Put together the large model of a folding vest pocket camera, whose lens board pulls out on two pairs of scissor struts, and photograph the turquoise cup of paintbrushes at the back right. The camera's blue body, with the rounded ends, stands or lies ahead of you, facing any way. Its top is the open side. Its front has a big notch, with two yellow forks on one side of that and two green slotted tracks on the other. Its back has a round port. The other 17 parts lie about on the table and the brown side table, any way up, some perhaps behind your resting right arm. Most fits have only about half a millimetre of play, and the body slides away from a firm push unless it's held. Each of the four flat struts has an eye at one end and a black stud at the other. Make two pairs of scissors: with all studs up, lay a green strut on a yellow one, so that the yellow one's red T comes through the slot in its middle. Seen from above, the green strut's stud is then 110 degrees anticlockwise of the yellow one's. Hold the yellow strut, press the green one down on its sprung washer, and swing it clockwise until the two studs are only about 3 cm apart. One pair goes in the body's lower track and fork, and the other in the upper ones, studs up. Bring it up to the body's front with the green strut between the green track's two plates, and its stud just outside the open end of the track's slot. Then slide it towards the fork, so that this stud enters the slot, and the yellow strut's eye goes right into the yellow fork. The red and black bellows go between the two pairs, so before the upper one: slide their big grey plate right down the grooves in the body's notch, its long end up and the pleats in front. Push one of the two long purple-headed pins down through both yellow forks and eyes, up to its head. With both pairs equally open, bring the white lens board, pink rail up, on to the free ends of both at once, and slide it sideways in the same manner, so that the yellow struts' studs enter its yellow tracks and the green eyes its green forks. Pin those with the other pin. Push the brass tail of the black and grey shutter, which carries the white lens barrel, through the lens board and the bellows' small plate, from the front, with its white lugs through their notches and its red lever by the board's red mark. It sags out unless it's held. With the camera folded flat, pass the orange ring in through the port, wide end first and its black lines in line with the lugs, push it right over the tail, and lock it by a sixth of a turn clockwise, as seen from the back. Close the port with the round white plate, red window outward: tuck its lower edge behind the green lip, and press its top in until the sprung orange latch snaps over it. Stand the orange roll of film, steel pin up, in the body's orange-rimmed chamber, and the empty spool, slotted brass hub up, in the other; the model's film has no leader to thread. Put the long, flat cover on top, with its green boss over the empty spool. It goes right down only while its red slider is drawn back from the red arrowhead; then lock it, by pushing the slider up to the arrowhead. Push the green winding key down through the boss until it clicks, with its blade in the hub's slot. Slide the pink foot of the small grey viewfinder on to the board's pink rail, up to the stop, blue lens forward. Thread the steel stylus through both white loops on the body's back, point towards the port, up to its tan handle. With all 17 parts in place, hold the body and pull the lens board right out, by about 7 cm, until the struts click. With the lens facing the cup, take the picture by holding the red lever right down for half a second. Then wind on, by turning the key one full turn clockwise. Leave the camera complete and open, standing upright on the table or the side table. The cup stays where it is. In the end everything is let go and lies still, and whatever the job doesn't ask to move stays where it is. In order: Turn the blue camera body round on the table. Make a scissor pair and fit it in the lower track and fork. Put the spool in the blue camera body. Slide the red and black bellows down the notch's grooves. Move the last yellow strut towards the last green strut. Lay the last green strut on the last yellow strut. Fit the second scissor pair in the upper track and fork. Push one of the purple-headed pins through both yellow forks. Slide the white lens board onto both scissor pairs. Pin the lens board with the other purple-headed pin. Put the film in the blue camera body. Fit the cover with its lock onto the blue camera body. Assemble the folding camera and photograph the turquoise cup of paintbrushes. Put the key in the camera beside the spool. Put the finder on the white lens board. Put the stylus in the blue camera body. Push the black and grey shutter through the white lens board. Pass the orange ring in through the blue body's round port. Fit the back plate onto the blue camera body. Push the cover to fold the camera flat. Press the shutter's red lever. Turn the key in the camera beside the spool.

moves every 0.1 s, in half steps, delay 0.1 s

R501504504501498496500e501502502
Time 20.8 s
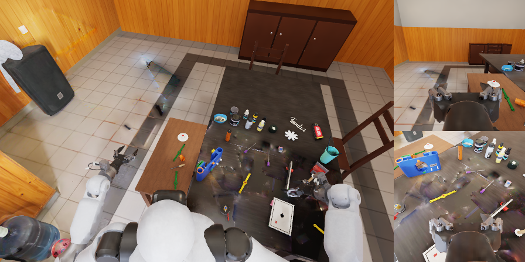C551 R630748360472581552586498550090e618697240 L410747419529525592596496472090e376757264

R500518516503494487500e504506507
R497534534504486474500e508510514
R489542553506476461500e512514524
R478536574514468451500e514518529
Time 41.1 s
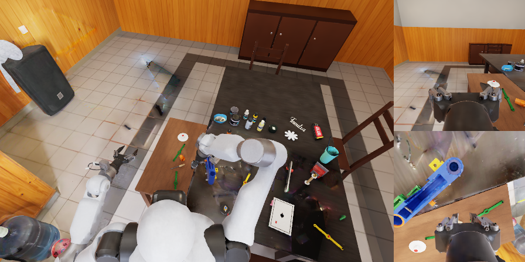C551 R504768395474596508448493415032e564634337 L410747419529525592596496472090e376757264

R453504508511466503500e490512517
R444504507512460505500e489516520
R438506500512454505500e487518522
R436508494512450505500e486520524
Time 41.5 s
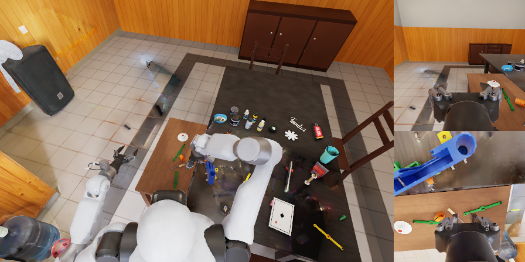C551 R494769396470595508473499404032e562637340 L410747419529525592596496472090e376757264

R432508485511446503500e486522526
R434510478511444503500e484524527
R436512469509440504500e482526527
R447516462509436502500e482528527
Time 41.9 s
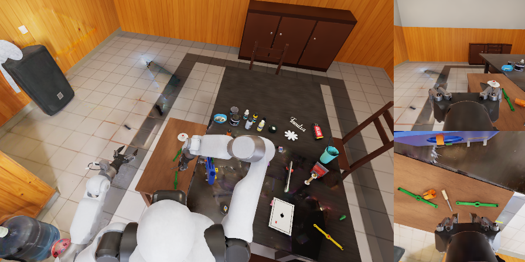C551 R481772393465594502514507401032e559642346 L410747419529525592596496472090e376757264

R452518461508434500500e482530527
R463520460507436496500e482530527
R473522462509436494500e482532527
R483522465509436494500e484530525
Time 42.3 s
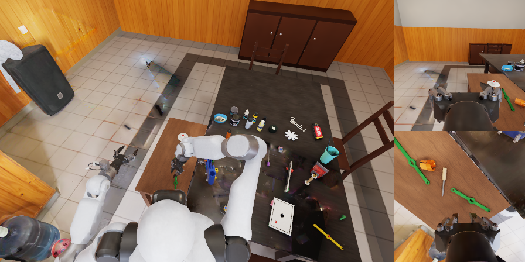C551 R473776384469595491558512420032e555647351 L410747419529525592596496472090e376757264

R490522472508438492500e483530523
R499522480508442490500e483530523
R503522487508444490500e485530521
R510520497510448489500e486528518
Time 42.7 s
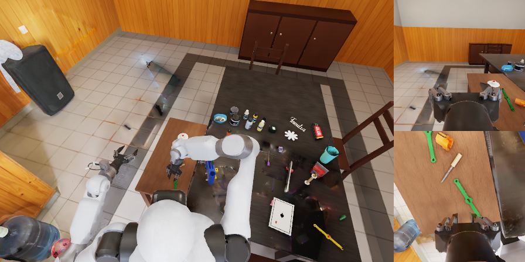C551 R472781378482597486588510454032e552654356 L410747419529525592596496472090e376757264

R512518505511454489500e488526516
R511514510510460489500e487524514
R509512512510464489500e489522513
R508510516510470491500e490520511
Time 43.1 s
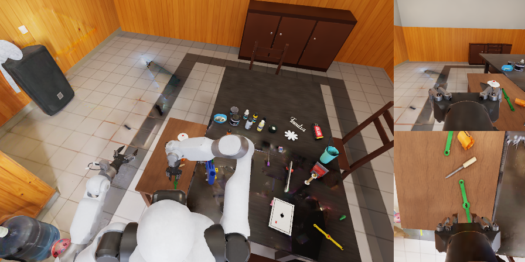C551 R475784379495599489599503486032e549659359 L410747419529525592596496472090e376757264

R506506515506476492500e492516508
R506504513505484495500e493512506
R501502510503492497500e497506503
R501500504e498502501
